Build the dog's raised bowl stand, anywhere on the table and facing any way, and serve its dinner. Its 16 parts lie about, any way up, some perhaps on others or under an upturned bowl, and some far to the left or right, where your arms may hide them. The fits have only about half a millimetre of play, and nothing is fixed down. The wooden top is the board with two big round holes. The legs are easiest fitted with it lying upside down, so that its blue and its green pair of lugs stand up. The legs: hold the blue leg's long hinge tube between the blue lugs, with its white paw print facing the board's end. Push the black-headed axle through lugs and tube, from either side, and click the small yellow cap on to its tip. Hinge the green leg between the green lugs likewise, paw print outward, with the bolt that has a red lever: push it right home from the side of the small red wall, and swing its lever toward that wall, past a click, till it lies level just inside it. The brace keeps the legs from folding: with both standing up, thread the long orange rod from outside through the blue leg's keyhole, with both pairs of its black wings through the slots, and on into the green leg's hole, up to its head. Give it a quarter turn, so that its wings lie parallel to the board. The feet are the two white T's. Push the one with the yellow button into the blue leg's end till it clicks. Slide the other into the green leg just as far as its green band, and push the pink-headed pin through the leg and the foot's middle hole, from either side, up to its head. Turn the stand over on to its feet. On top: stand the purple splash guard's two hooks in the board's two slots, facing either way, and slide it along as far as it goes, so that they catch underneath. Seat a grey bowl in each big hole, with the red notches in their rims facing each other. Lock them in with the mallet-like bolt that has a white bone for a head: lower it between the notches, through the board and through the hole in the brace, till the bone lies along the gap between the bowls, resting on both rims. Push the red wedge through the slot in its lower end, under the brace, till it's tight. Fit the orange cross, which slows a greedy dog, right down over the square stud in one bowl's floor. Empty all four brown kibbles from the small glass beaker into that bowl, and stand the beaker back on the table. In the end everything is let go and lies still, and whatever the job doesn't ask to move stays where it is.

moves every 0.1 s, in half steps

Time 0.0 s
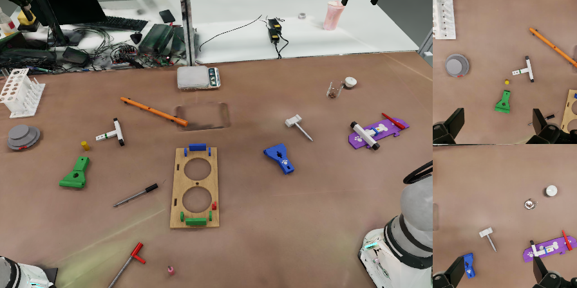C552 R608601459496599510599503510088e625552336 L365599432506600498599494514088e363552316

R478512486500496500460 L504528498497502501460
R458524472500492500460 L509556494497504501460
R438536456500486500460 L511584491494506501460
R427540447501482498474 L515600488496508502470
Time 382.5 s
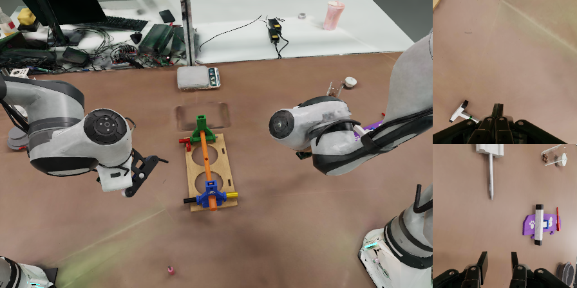C552 R591685393556573538567432530034e619549319 L428673361472590532450515414001e364547280

R552492530521542523500
R554492531522540522500
R553492533522540522500
R554492534523540523500
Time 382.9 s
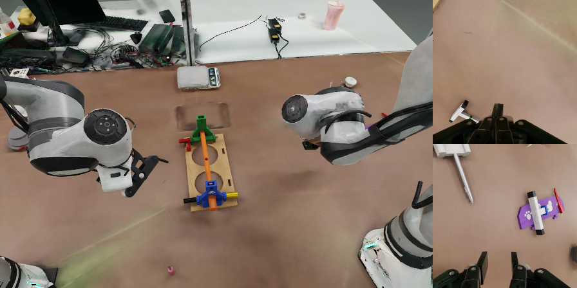C552 R599685396556577532580440507034e623549318 L428673361472590532450515414001e364547280

R555492536524540521500
R557490538526540519500
R558490539526540519500
R559490541525540517500
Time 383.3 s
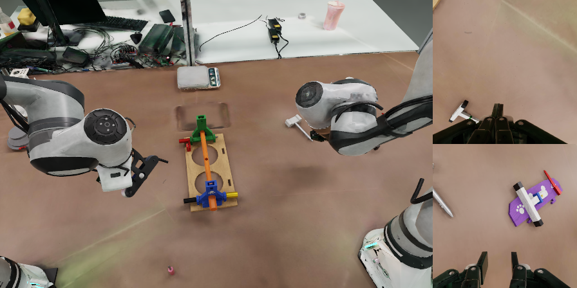C552 R606685400553580527585450481034e625548317 L428673361472590532450514414001e364547280

R562490544525540517500
R564490545526540515500
R566490546526540515500
R567490544526540515500
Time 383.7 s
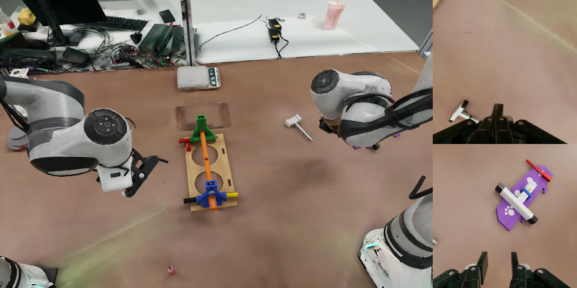C552 R615685405551583523581463455034e628548317 L428673361472590532450514414001e364547280

R568490545524540514500
R570492546526540512500
R572492547526540512500
R574492551526540512500
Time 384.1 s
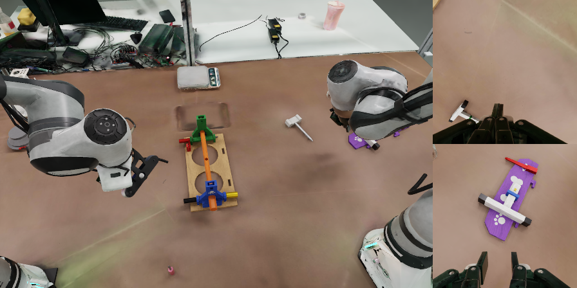C552 R623686409548586520573475436034e629548317 L428673361472590532450514414001e364547280

R575492554524540511500
R580494557525542509500
R582496561523542508500
R580506560522540507500
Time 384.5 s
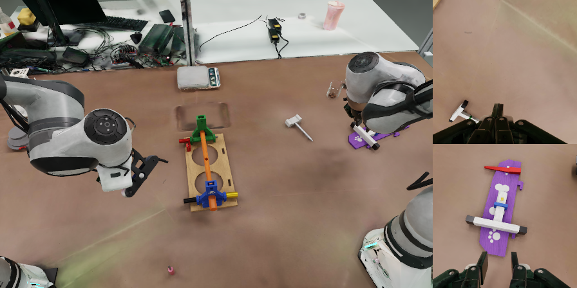C552 R634685414543588519554491416034e631549318 L428673361472590532450514414001e364547280

R574514559518534505500
R567520554513528502500
R551520546509518497500
R540526541504508493500
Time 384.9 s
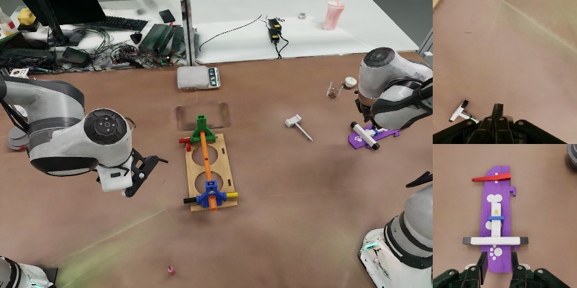C552 R641686418541589519540501409034e632549320 L428673361472590532450514414001e364547280

R532530535503502492500
R528530533501500491500
R530530532499498490500
R531526533499498490500
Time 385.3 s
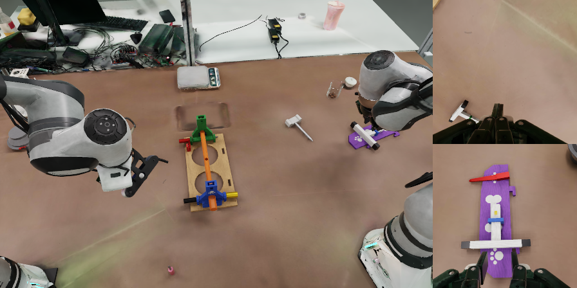C552 R642689419540590518538502408034e631549324 L428673361472590532450514414001e364547280

R531526533499496490500
R531526533499496490500
R529522529499496490500
R526518527499496490500
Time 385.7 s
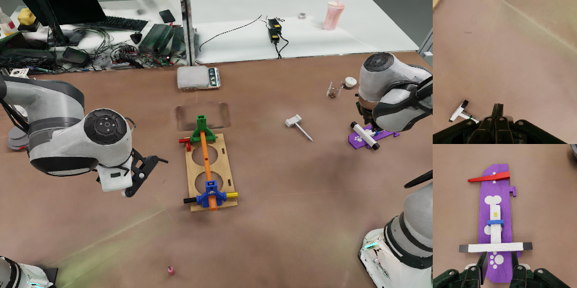C552 R644692420541590518538502407034e630550327 L428673361472590532450514414001e364547280

R523512527499496490500
R521510526501496491500
R520508525501496491500
R521508523501496491500
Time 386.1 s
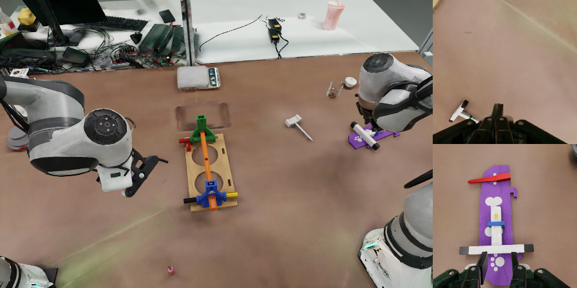C552 R645692421542589519538502407034e630550329 L428673361472590532450514414001e364547280

R517508521498496492500
R512508515499498494500
R505506511
R502502504
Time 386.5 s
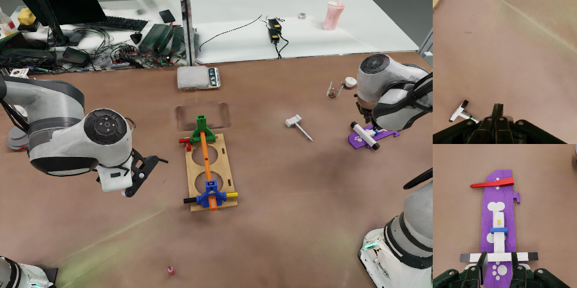C552 R647694423544588519539500408034e629551333 L428673361472590532450514414001e364547280

hold
R497494498
R496494495
R496494495
R496494495
R498494496
R498494496
R498494496
R498494496
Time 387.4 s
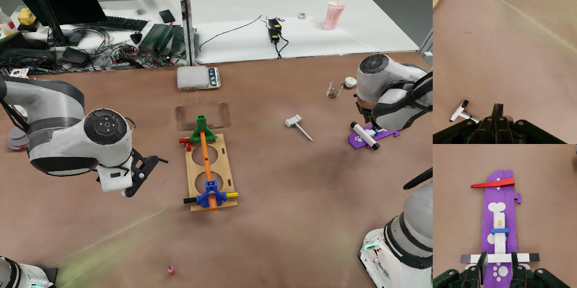C552 R647694424544588519539500408034e629551333 L428673361472590532450514415001e364547280

R499496494
R497496493
R498500492
R498500492
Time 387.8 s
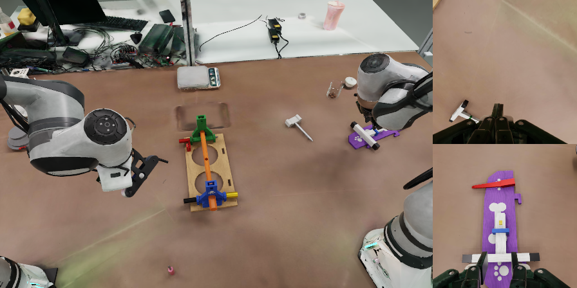C552 R647693424544588519539501408034e629551332 L428673361472590532450515415001e364547280

R500502493
hold
hold
hold
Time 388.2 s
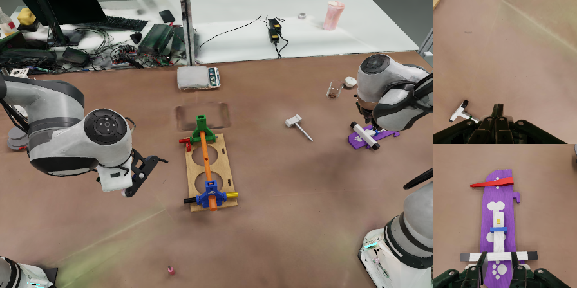C552 R647693423544588519539501408034e629550332 L428673361472590532450515414001e364547280

hold
hold
L514500476500508500527
L526500453497516501527
L540500428496526502527
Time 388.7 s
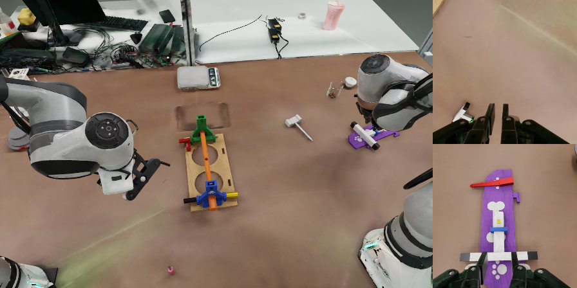C552 R647693423544588519539501408034e629550332 L431673359472590533447515417020e364547280

L544500412494532501514
L538500410490532501500
L534500409488536499500
L531498410487540501500
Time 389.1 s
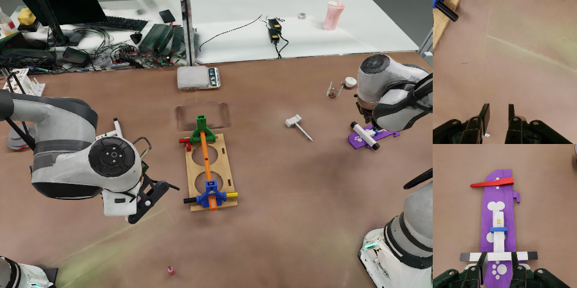C552 R647693423544588519539501408034e629550332 L439673347476590536434512426028e363547279

L520498427488534499500
L522498423488538499500
L527500419487542501500
L520500434488534499500
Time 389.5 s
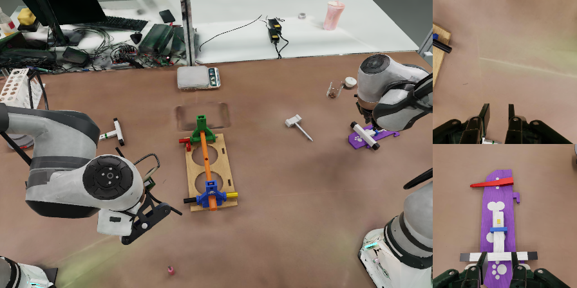C552 R647693423544588519539500408034e629550332 L444673338480591536423508437028e361547277

L526502428488538499500
L529502423487542498500
L522504438488534497500
L526502431488536497500
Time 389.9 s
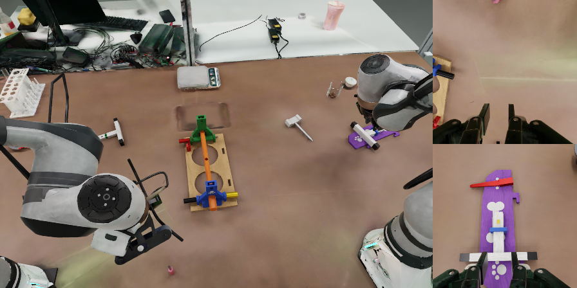C552 R647693423544588519539500408034e629550332 L449673327485592536412504453028e360548277

L530504426487540498500
L524504439488534497500
L528504432488536497500
L534504427487540498500
